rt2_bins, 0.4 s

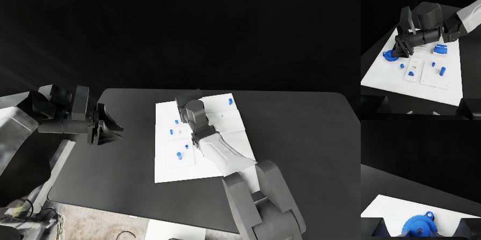R 596 61 45, 85 45 -28, 46 -89 -1, 30. L 389 243 177, 30 -78 -56, -93 -37 2, 31. Camera 188 -39 598, 53 17 -83, 13 -98 -12

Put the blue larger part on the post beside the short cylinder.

0 130 128 132 131 123 127 255 128 128 128 128 128 128 145
